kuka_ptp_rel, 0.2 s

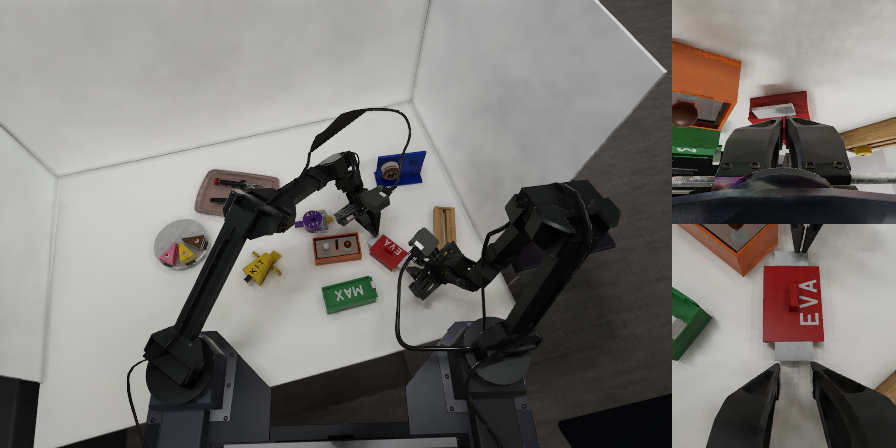R joints 5 13 75 -36 -37 -3, 230 -196 47, 47 41 -78, 69 -72 4, 21. L joints -36 58 -32 142 -83 -57, 332 -109 44, -56 -36 -74, 53 -85 1, 0. Camera -118 6 942, 47 -2 -88, -5 -100 -1

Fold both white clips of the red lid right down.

R: PTP_REL {A1 -0.50, A2 1.29, A3 -0.92, A4 -1.92, A5 -1.57, A6 1.05}
R: GRIP(21.4)
L: PTP_REL {A1 0.10, A2 0.16, A3 0.17, A4 0.08, A5 0.06, A6 0.03}
